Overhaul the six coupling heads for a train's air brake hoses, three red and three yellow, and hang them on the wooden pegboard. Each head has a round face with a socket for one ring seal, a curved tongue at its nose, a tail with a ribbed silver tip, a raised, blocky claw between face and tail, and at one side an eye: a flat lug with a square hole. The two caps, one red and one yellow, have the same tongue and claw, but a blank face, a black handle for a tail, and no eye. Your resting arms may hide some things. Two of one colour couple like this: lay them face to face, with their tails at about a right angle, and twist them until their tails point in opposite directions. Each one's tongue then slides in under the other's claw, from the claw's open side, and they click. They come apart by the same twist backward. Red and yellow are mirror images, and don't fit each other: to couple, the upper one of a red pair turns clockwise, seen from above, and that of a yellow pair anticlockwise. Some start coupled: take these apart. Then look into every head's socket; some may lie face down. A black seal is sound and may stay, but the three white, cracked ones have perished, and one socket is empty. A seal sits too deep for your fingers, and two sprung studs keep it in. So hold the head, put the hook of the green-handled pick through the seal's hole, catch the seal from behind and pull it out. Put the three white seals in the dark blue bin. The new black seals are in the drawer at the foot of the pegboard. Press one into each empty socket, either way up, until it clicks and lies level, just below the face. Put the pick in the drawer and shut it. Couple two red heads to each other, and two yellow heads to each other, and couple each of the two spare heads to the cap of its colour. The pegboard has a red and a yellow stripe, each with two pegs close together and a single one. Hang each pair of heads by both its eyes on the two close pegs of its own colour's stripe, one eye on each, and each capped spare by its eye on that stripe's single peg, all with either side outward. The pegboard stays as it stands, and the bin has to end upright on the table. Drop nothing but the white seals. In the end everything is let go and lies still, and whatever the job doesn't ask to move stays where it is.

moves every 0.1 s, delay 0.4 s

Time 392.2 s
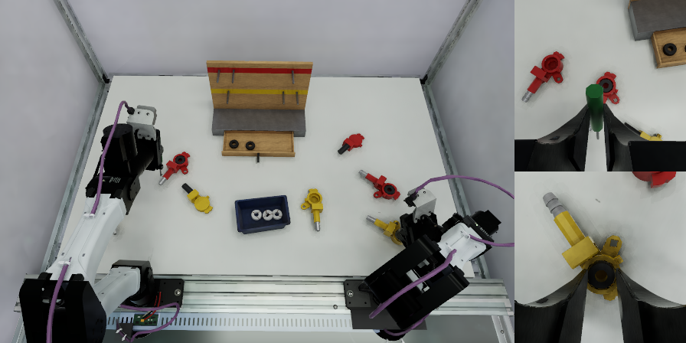C560 R596726335469570564590501543040 L435691382514547587599500484015

R501502497
R501498497
R501489497
R501481497
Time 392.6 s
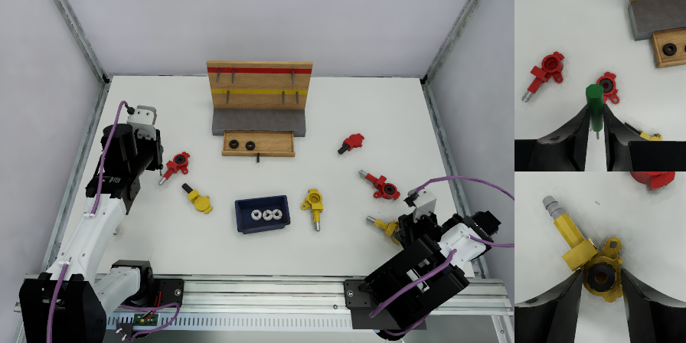C560 R596726335469569565590500543041 L435691382514547587599500484015

R501478496495497497500
R502476499493494494500
R501482500490490489473
R499489499487487487473
R500494497484487486481
R504495497484488484500
R506495497483489483500
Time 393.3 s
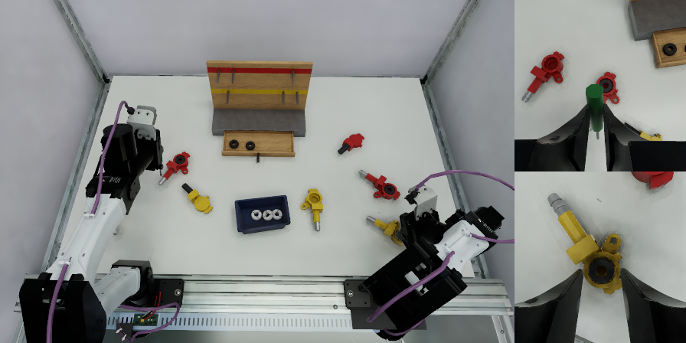C560 R596723335469575559588499548033 L435691382514547587599500484015

R507495497483489483500
R508495497483489483500
R509494498484489482500
R509494498484489482500
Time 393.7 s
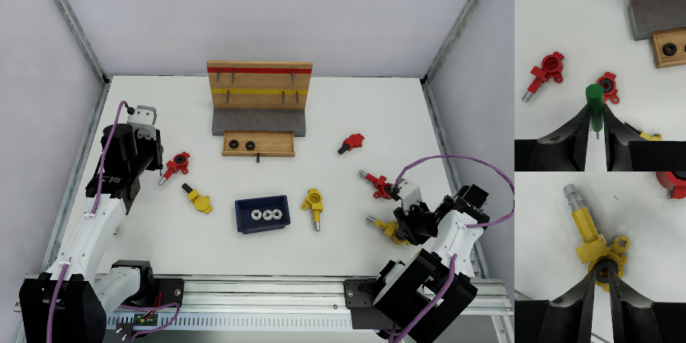C560 R594723334471586541577496563014 L435691382514547587599500484015

R508493499485489482500
R509493499485489482500
R508492500485489482500
R509491500488491484500
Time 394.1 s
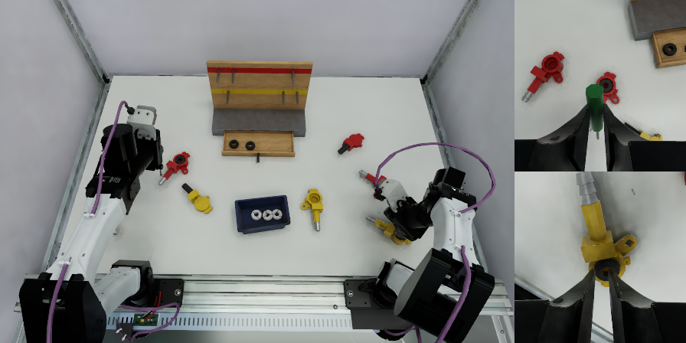C560 R594725334479595522565497576014 L435691382514547587599500484015

R509490501491494487500
R509490501495498491500
R507489502498500494500
R505489503500501496500
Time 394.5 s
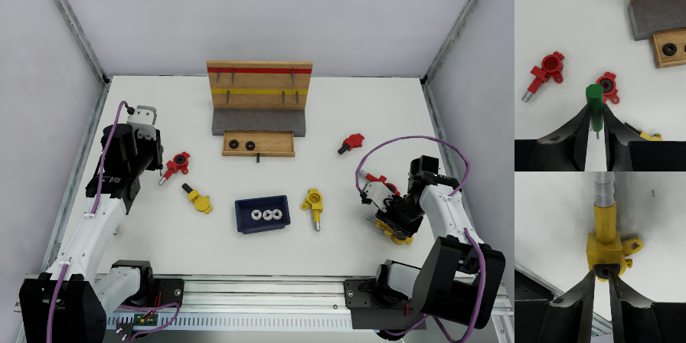C560 R594726333490599506554501584014 L435691382514547587599500484015

R504489503501501497500
R503489504
R502491503
R501494502
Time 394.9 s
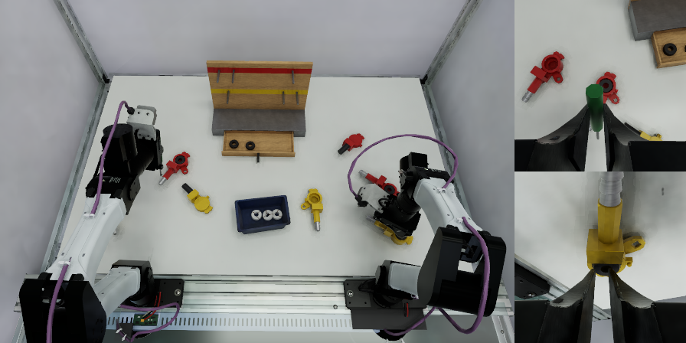C560 R595726333497600499550502586014 L435691382514547587599500484015

R500497500
R500498500
hold
hold
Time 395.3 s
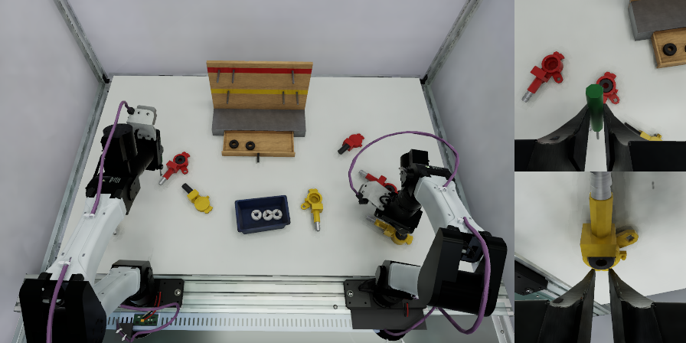C560 R596724334499600500551500586014 L435691382514547587599500484015

hold
hold
hold
R500502501
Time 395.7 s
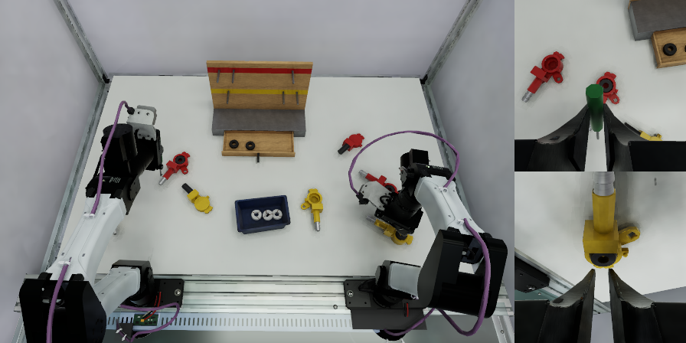C560 R596723333499600499551501586014 L435691382514547587599500484015

R500505501
R501509501
R501513502
R501515500
R500518497
R499519494497499500500
R499518494497499501500
R499519494497499500500
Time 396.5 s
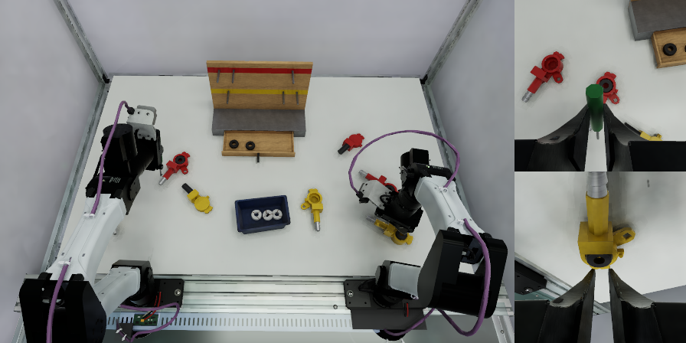C560 R596723335500600502551499586014 L435691382514547587599500484015

R499520494
R499522493497500501500
R500522493497500501500
R499520493497500501500
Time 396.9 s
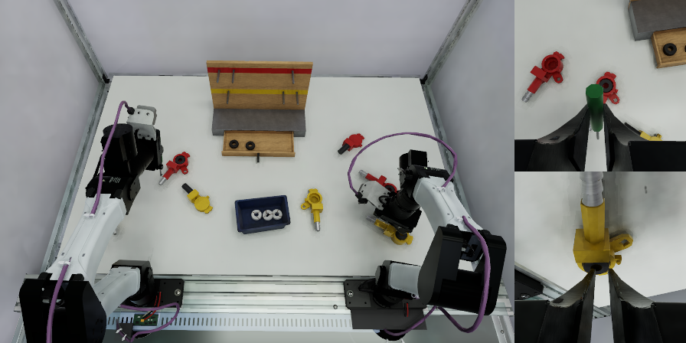C560 R596726335500600502551498586014 L435691382514547587599500484015

R499519492497500501500
R498518492497500501500
R498518492497500502500
R497518492497500502500
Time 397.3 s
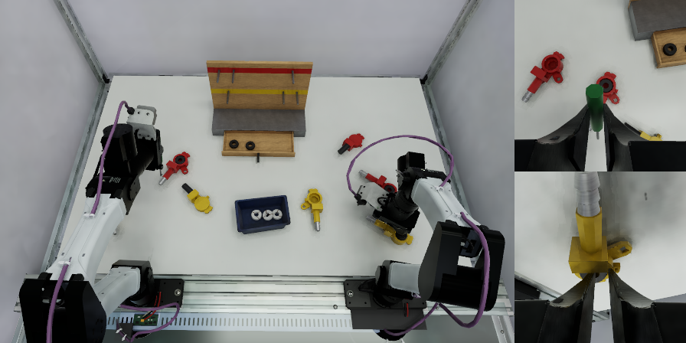C560 R596728336501600502551498586014 L435691382514547587599500484015

R496517492497500503500
R496512492497500503500
R496506492497500503500
R496498492497500503500
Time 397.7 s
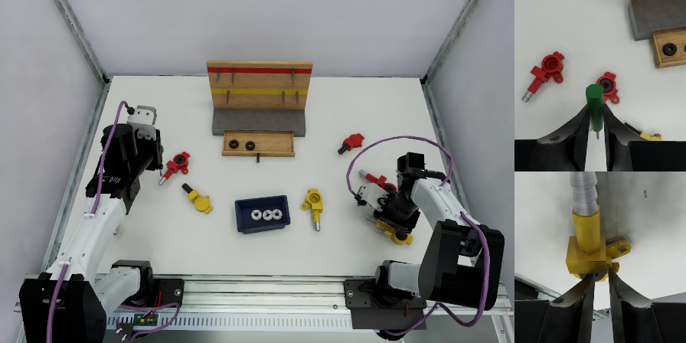C560 R597729336502600502551497586014 L435691382514547587599500484015

R496490492497500503500
R496484492497500503500
R497481494498500502500
R497488495498500502500
R497496494497500503500
R497501494497500503500
R497502495498500502500
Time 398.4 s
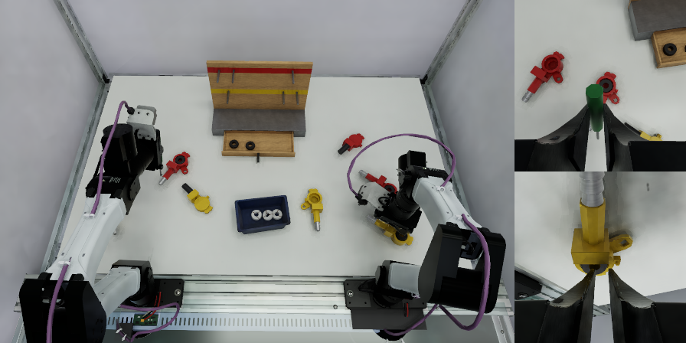C560 R597725335502600501551498586014 L435691382514547587599500484015

R497502497
R497502498
R498502498
R498502498
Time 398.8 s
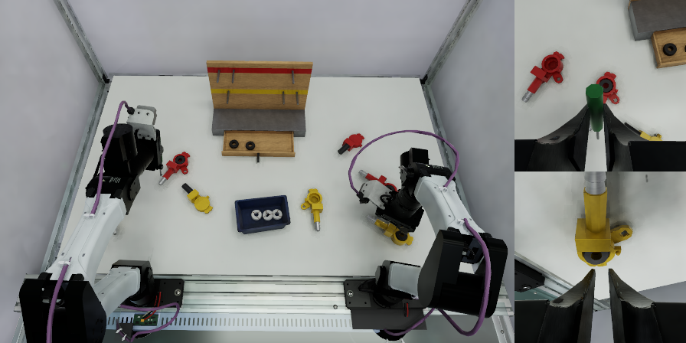C560 R597723334502600501551499586014 L435691382514547587599500484015

R498502498
R499502498
R499502498
R500501498
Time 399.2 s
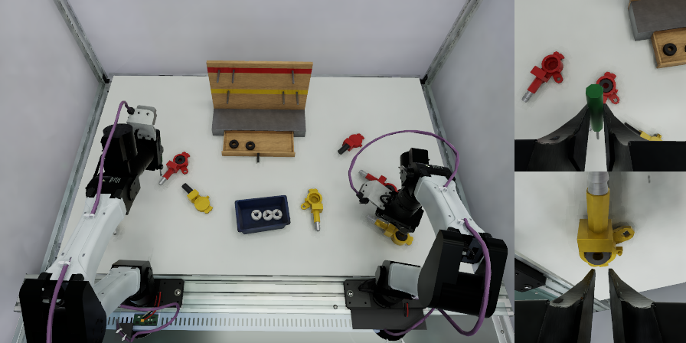C560 R596723334501600500551499586014 L435691382514547587599500484015

R500501498
R500501498
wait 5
R500503498
R501505498
R501509497
R502512498
R502512500
R503511503
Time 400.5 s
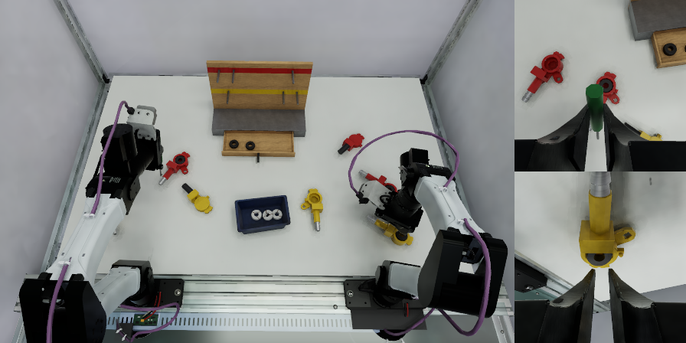C560 R596723334500600500551500586014 L435691382514547587599500484015

R503509505
R503509505
R502509505
R502510504
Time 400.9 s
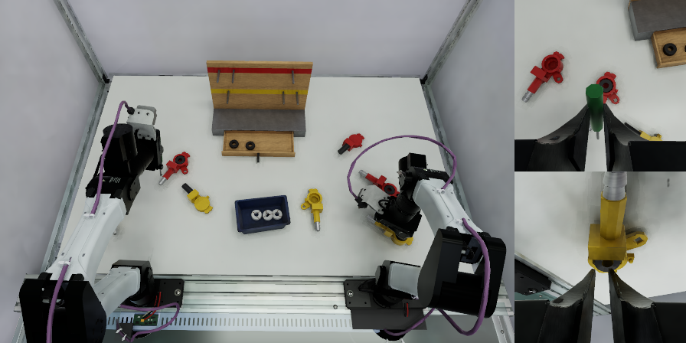C560 R596726332500600498551502586014 L435691382514547587599500484015

R502511505
R502513505
R502515505
R502518505
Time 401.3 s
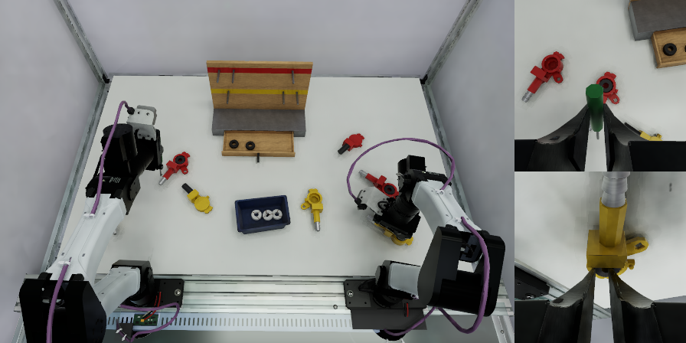C560 R596728332500600498551502586014 L435691382514547587599500484015

R502519505
R502520505
R502519506
R502519506
R502519506
R502519506
R502513506
R502507507
R501498507
R501490507
R500485507
R500479507
R501481508
R501485507
R501491506
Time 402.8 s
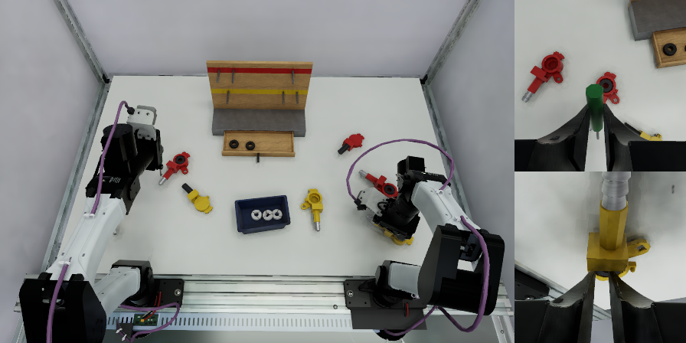C560 R596728332500600498551502586014 L435691382514547587599500484015

R501493506
R501493508
R501493508503500500500
R501493508
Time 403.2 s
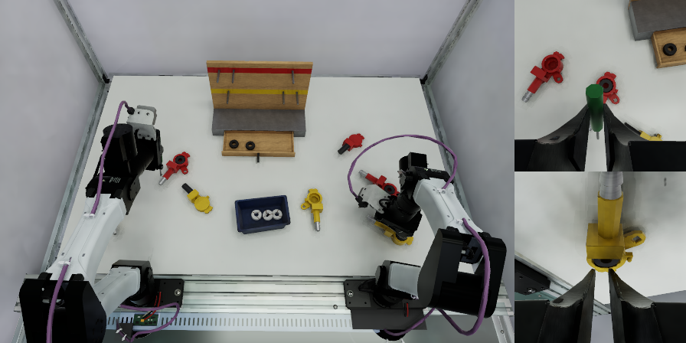C560 R596725332500600498551502586014 L435691382514547587599500484015

R501495506
R500498503
hold
hold
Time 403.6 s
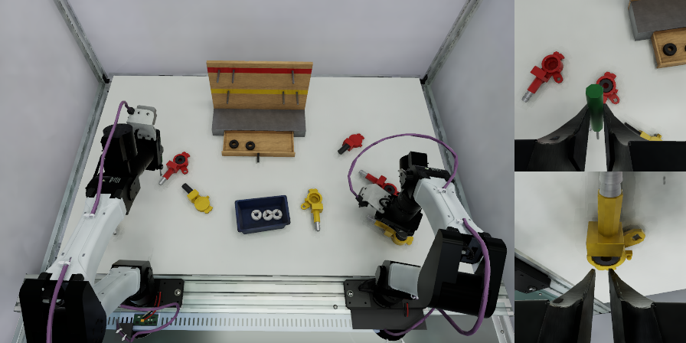C560 R596724333500600499551501586014 L435691382514547587599500484015

hold
hold
hold
R494496504501502500531
